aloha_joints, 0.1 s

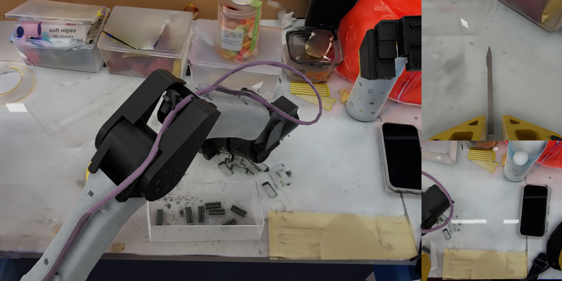R joints -13 76 97 -82 -6 -12, 275 -273 313, 49 0 -87, 1 -100 1, 94. L joints -46 141 98 -51 -61 -94, 407 14 12, 61 63 -48, 71 -70 0, 11. Camera -119 -1 707, 58 -2 -82, -2 -100 2
[-0.805, 2.463, 1.718, -0.886, -1.068, -1.635, 0.12, -0.219, 1.327, 1.698, -1.437, -0.108, -0.209, 1.00]

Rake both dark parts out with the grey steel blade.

[-0.802, 2.471, 1.723, -0.895, -1.037, -1.643, 0.11, -0.219, 1.327, 1.698, -1.437, -0.108, -0.209, 1.00]
